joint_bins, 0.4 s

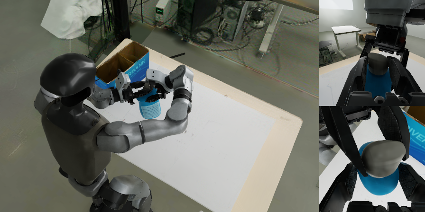R joints -84 -58 71 24 47 -7 89, 270 -74 203, -33 65 -69, 88 48 3, 56. L joints -64 39 -72 -41 -66 9 63, 268 -73 251, 79 -61 -5, -61 -79 3, 31. Camera -276 -453 1083, 49 29 -82, 52 -85 0

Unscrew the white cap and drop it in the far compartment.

128 129 128 129 128 126 128 59 130 104 145 125 120 152 165 0
